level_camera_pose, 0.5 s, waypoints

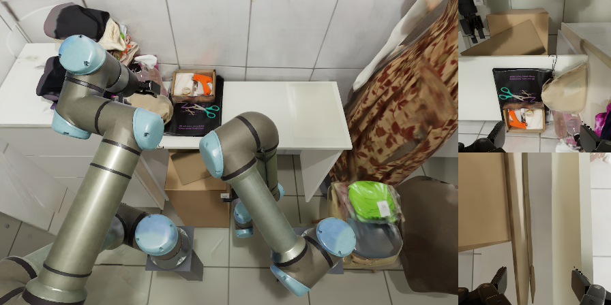R 12 1130 585, -10 2 99, 2 -100 2, 77. L -280 619 572, 3 87 48, -100 1 5, 88. Camera 1045, -2 86 51, 100 2 0
R503783396490502599502400502077 L430655393503587548400501505088

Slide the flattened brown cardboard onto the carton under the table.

R509783387489502599502400502077
